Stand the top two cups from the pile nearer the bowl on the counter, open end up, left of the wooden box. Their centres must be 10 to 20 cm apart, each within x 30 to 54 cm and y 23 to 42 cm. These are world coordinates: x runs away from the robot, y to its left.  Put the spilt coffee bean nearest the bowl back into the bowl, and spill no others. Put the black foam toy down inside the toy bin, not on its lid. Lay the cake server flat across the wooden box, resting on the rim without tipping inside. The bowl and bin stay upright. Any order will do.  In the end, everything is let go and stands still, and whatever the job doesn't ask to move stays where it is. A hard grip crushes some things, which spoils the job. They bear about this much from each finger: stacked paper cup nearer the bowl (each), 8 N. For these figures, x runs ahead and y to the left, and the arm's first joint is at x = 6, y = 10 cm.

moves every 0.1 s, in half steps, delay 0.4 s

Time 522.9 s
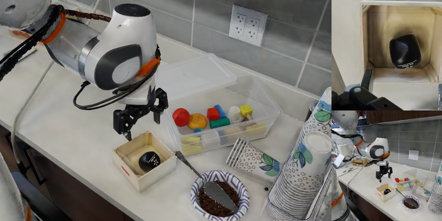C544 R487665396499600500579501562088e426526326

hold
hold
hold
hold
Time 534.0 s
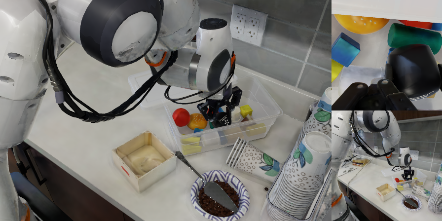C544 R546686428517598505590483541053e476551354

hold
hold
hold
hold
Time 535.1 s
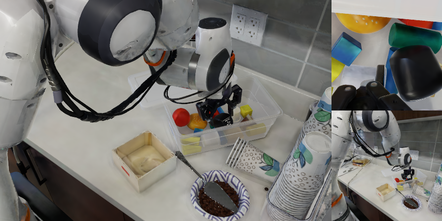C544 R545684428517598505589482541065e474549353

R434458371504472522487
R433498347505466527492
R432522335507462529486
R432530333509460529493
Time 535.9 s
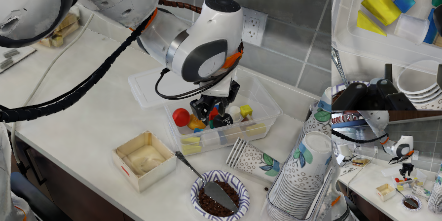C544 R533663403502599510584492554047e455532335

R484486494508488505500
R490484517506492503500
R494484520506494503500
R494486520506494505500
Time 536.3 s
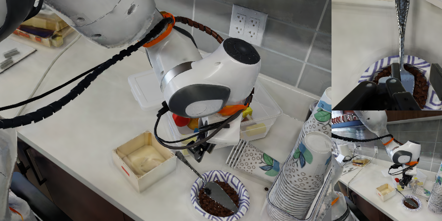C544 R525669379488598513574501567036e450529330

R496486518506496503500
R501490514
R505494511
R506498505
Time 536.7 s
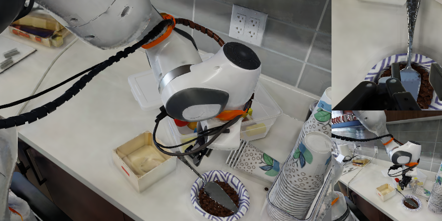C544 R523668378486598513573501569036e448529330

R506500503
R504502500
R504504500
R504504498
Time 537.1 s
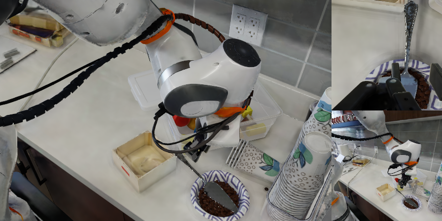C544 R522666379486598515571500570036e447528330

R502504498
R502504498
R502504498
R502504500
R502504500
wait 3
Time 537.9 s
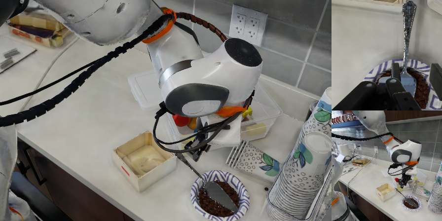C544 R523666379485598515572500570036e447528330

hold
hold
R495532508
R493564513
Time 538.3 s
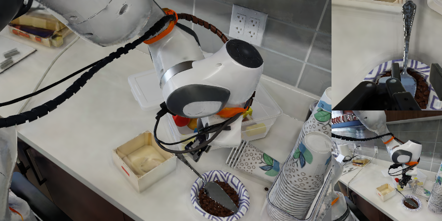C544 R523667380485598515572500570036e450529330

R488592519
R486608521
R484604519
R486592517
R489574511
R491562509
R495540506
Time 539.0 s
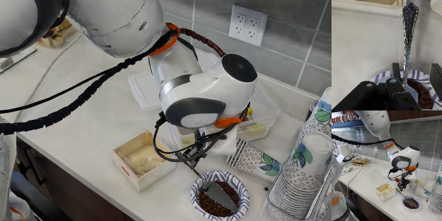C544 R522677382484597516572500570036e456532332

R500522504
R502508502
R504500502
R504498502
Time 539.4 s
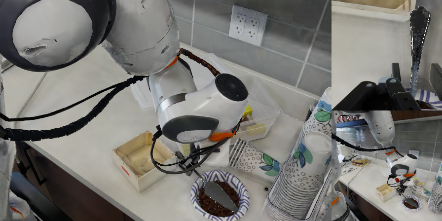C544 R520689384484597516571500570036e465536334

R504498502
hold
hold
hold
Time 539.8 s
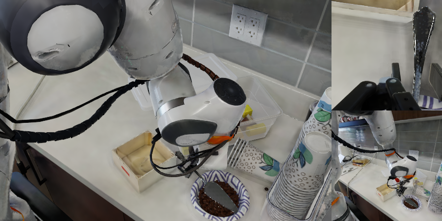C544 R519691384484597516571500570036e467537334

R498500496
R498500496
R498500496
R496500498
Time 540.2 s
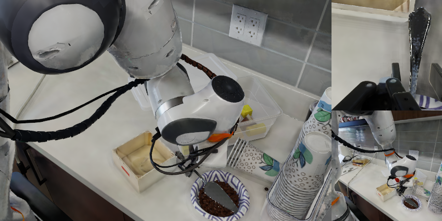C544 R520691385485598516571500570036e467537335

R496500498
R496500498
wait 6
R500498500500498500464
R500498500500498500464
R500498500500500500466
R500498500500500500475
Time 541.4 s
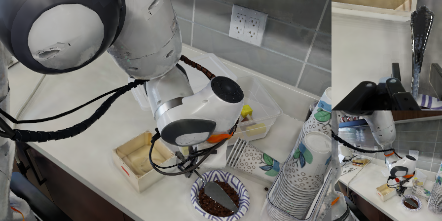C544 R520691384485598515572500570036e467537335

R500498500500500500485
R500498500500500500491
R500498500500500500491
R500498500500500500491
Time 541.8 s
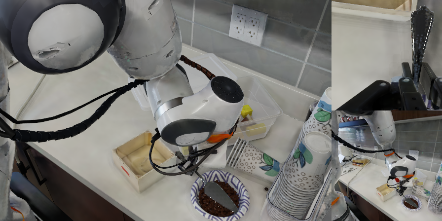C544 R520691384485598515572500570012e467537335

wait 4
R495480493
R489458487
R477426472494502497491
R466398458490506495491
R437392470485512488491
R407396485481516484491
R379428526481514484491
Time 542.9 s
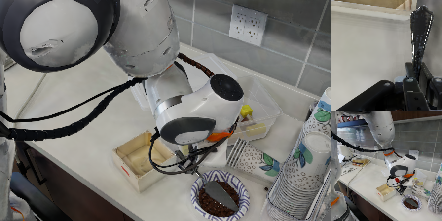C544 R519688383486598514571500570009e462535334

R363458561483510486491
R363482583487508489491
R372496592489508491491
R389508592493508491491
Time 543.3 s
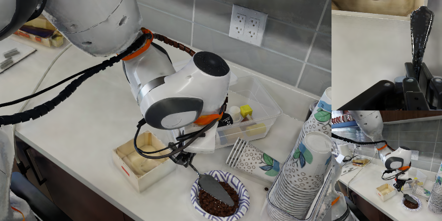C544 R513676381491599509575500566009e448529332

R403514589495508491491
R433532572499506494491
R456548556
R478564538
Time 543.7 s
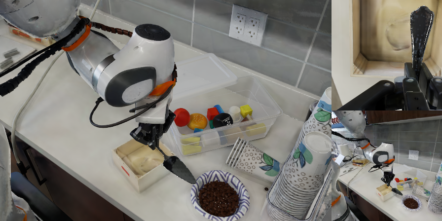C544 R491672393497600502577501564009e432526333

R491574529504504504491
R498570524503504506491
R502560522505504509491
R505540527505504509491
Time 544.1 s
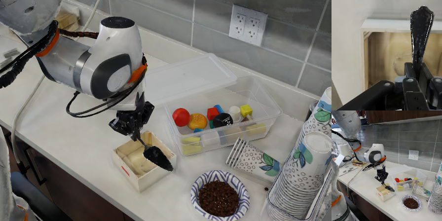C544 R480675401503600498578499563009e432527335

R509524529505504507491
R511510531506502505491
R511506529506502503491
R509504527506502503491
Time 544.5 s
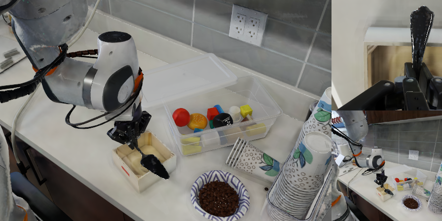C544 R478684400502600497578500562009e442529338

R510504525
R508504521
R507506515
R503504508
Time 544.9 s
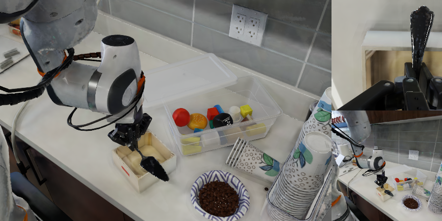C544 R479686401501600498579501562009e446530340

hold
hold
hold
R498498498
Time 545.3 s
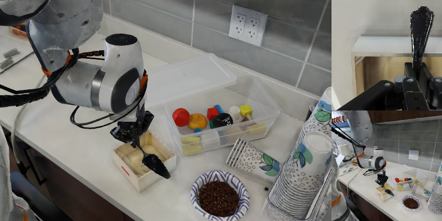C544 R480686404500600500579500561009e448531340

R498498498
R498498498
R498498498
R498498498
R498498498
R498498498
R498498498
R498498498
R498498496
R498498496
R498498496
R500498496
R500498496500500498521
R500498498500500498521
R500498498500500498521
R500500500500500500513
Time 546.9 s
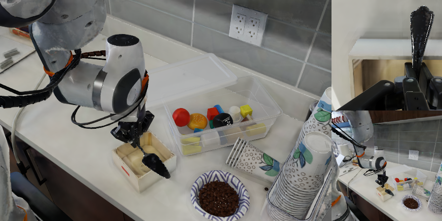C544 R480686404499600500579500561009e449531340

hold
hold
hold
hold
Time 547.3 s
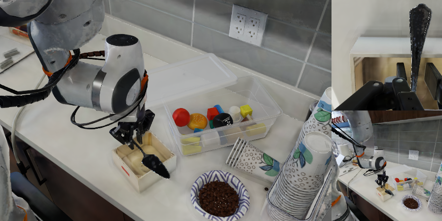C544 R480686404500600500579500561028e448531340

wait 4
R500462502
R500420502
R519394488494494495500
R543380472489488487500
R581398448482478476500
R609424430477470472500
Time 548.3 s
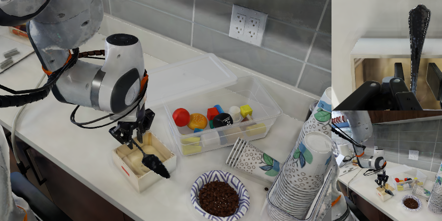C544 R479685405499600501580501560030e446530339

R635450415471464467500
R650468406469462467500
R656478405467462469500
R657478411467462469500
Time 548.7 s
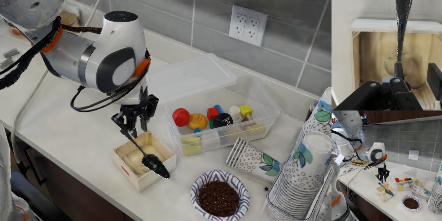C544 R485671402506600497576497565030e431527335

R656484425471462469500
R651492436475460471500
R643510454482456476500
R638524465488452483500
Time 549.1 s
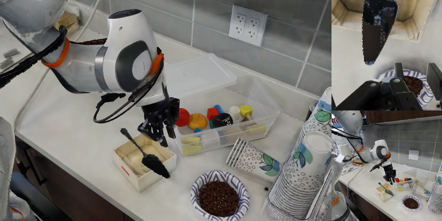C544 R506666388526595485561496579030e429526333

R631544479495448491500
R628560488500444498500
R625572496502440502500
R623580500504440504500
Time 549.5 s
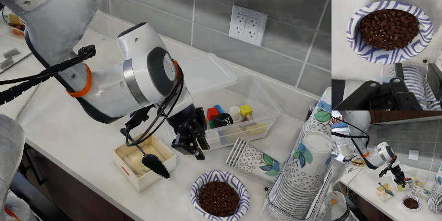C544 R527663376546586479541500591030e437527332

R624586502503438506500
R624586504505438507500
R596566505504456504500
R568546505504472504500
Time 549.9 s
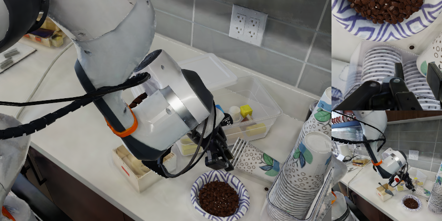C544 R544669373555583492512502599030e455531327

R539526508502486502500
R525508509500492500500
R520500504498494498500
R518496502
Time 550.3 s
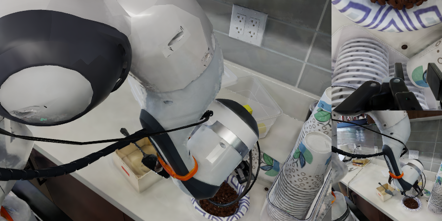C544 R557679372553585507486500599030e473539321

R514498499
R508502499
R504504498
R500506498
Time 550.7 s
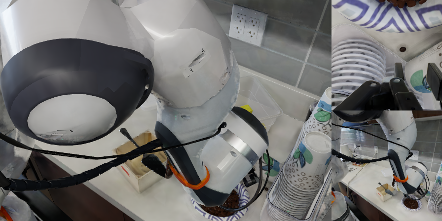C544 R560681373552585510482500598030e477542319

R500504498
R500502496
hold
hold
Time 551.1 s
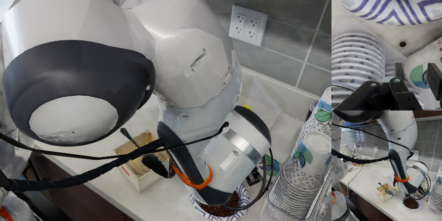C544 R561681373552585510481500598030e478543319

hold
hold
hold
hold
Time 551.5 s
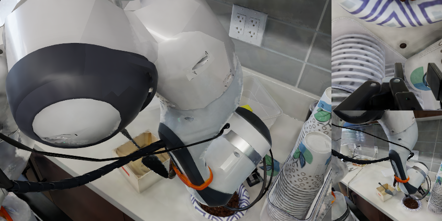C544 R561681373552585510481500598030e478543319

R516524504503506490492
R531552509504512480492
R543568512506516478491
R548576523508516481500
R548570523509512489500
R548560521507508493500
R541544516506506497500
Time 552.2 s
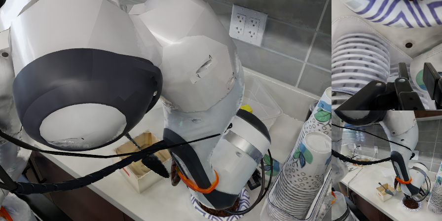C544 R564685372558581508483503599022e481546318

R533530513506506497500
R525520510504506496500
R520512506502504496500
R514508503502504496500
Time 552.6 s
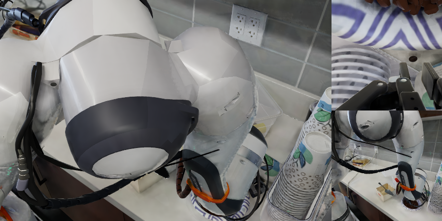C544 R569695373561579507486502599020e489553317

R510506503
R508506501
R506506501502506496500
R506504499502506496500
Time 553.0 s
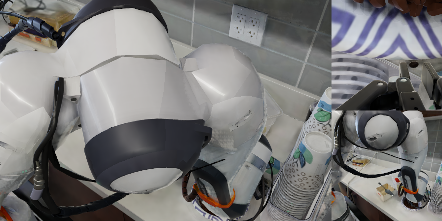C544 R571697374561579508486501599020e492557316

R506504499502506496500
R506502501502506496500
R506500501502506496500
R506500501502506496500
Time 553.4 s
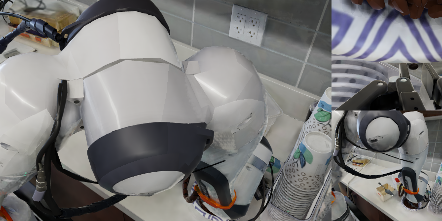C544 R571698374561579508486501599020e492558316

R506500501
R504500502
hold
hold
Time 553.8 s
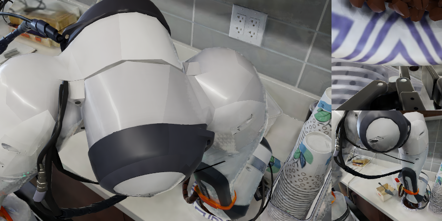C544 R572699374562578508487500599020e493558316

hold
hold
hold
R500502500
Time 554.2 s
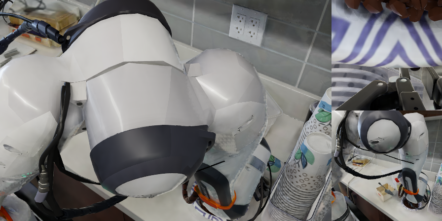C544 R572699374563578507488500599020e493558316

R500506500
R500506500500500502480
R500506500500500502480
R498506500500500502483
R498506500500500502491
R498506500500500502491
